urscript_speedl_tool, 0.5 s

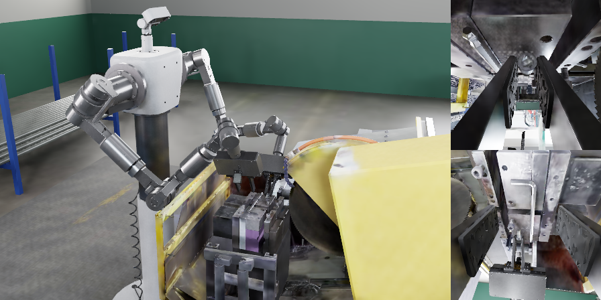R 78 742 1619, 24 90 38, -93 10 36, 50. L 181 845 1793, -26 62 -74, 94 -1 -34, 14. Camera 868, 0 34 94, 100 0 0

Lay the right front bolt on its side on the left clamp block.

speedl(in_tool([0.000, 0.000, 0.000, 0.00, 0.00, 0.00]), a=5) # right
rq_move(119) # right
speedl(in_tool([0.009, -0.001, 0.004, 0.01, -0.06, -0.01]), a=5) # left
rq_move(255) # left
